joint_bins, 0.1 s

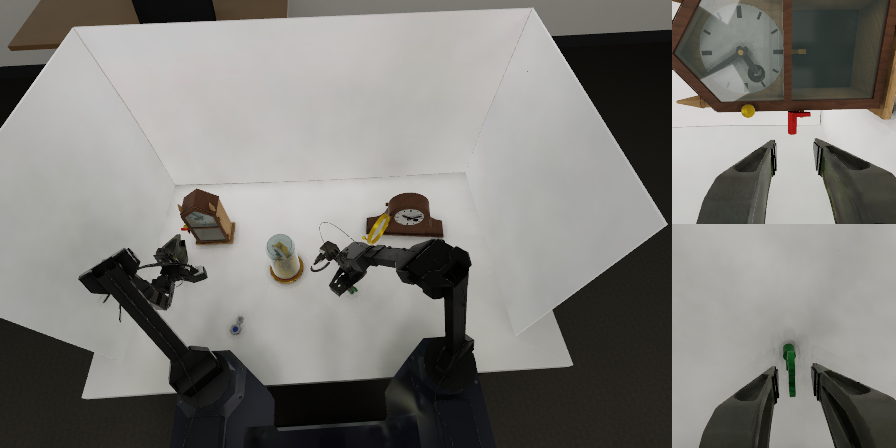R joints 38 18 32 -2 41 -6, 265 -81 55, 0 -1 -100, 73 -69 1, 25. L joints 39 43 40 45 -84 84, 429 455 100, 99 -10 -2, -2 0 -100, 29. Camera -163 -31 1092, 53 -1 -85, -6 -100 -2

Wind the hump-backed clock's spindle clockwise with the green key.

128 128 128 128 128 128 95 128 128 128 128 128 128 113
